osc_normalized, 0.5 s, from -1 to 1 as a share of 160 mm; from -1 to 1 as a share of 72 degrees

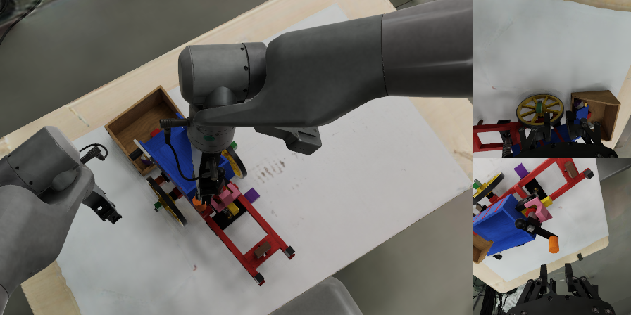R 391 3 298, -9 22 -97, -92 35 16, 24. L 476 147 190, 3 -7 -100, 99 17 1, 21. Camera 189 64 1038, 27 -16 -95, -51 -86 0

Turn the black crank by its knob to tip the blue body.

[-0.003, -0.006, -0.015, -0.003, 0.002, 0.000, 0.34, 0.000, 0.000, 0.000, 0.000, 0.000, 0.000, 0.42]
